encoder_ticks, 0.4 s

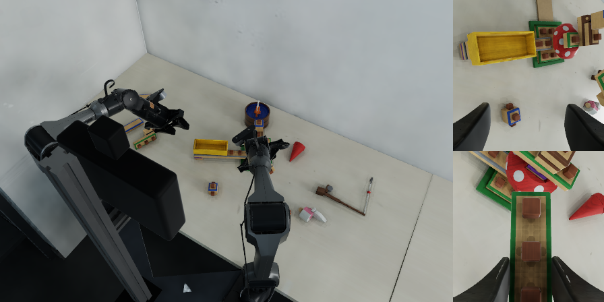R joints 34 88 -64 -13 43 -20, 333 -118 182, 48 11 -87, 78 -50 37, 31. L joints -12 64 -51 -27 50 -25, 259 163 239, 45 -45 -77, 25 -76 59, 57. Camera -346 -411 1176, 51 33 -79, 53 -85 -1
2434,3044,1321,1895,2535,1815,31,1916,2779,1473,1740,2614,1768,57

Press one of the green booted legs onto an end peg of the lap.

2338,3117,1213,2044,2557,1863,0,1894,2730,1442,1817,2554,1909,58
